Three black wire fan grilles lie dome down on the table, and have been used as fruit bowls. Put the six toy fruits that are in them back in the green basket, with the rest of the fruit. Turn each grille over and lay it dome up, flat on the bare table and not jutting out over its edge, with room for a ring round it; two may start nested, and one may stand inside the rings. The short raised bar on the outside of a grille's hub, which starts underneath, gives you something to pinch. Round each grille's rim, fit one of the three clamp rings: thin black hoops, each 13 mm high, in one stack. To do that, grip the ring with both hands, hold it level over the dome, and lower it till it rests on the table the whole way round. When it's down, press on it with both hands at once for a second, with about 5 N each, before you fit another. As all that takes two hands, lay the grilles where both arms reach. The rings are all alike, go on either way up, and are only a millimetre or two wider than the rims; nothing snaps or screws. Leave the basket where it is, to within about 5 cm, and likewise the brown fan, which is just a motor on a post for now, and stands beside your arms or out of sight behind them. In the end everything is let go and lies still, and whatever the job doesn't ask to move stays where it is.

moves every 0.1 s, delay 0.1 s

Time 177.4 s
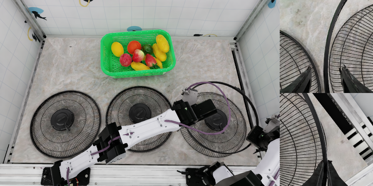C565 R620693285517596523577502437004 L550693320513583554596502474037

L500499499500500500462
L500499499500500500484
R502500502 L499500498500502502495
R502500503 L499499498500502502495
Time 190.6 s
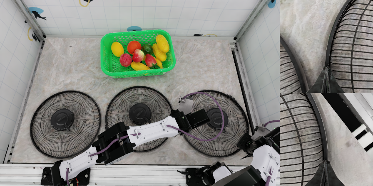C565 R620710283520595525577500437002 L550711319514582556597500475003

R499502499498500503509 L498502498498501502509
R497501500498500503500 L501501497
R498498501 L502499497
R499498500 L502499496
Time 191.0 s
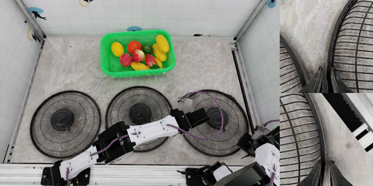C565 R620712282519595523577500436011 L549712320513582555597501475011

R499488500 L501486497
R499477500 L500473497
R500464501500500501509 L490459493499501500513
R502453502501500498509 L480448489501500500513
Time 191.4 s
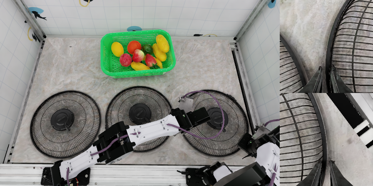C565 R618708282514597521577502436015 L550710319513584553597502475017

R503446502502500497524 L466439483501500500523
R501444500501500498519 L460425480502500498517
R499452498500500499520 L464424480504500496518
R498460497500500499511 L470433482504500496510
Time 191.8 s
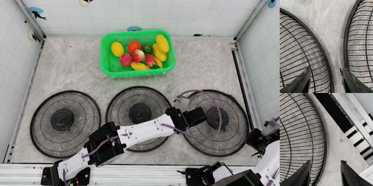C565 R620692283516596523577502437043 L540698314511585551597503474044

R497475496500500499506 L479456487503500498506
R498484497 L484474492
R500489499 L488483496
R503489501502500496500 L489483497503498500500
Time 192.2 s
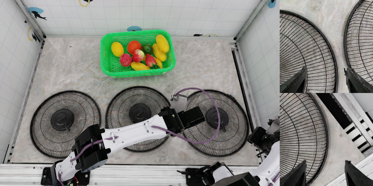C565 R618689282513597521577503437049 L537691312513585552596502473049

R505488502502500495500 L491482497503498499500
R506488503502500495500 L492481498503499498500
R506489503502500495500 L495480500504498497500
R505493502501500496500 L498484502503498497500
